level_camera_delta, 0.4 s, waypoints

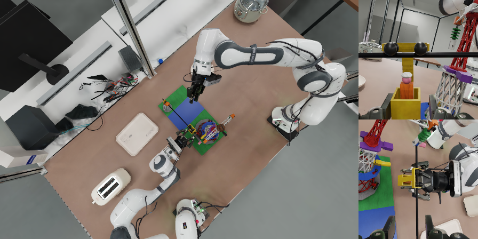R 76 798 221, -16 70 -70, -68 -59 -44, 39. L 85 970 52, 74 -1 67, 65 -25 -72, 44. Camera 1181, 0 99 14, 100 0 0

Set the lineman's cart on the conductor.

R500500500500500500501 L504529492500500500501
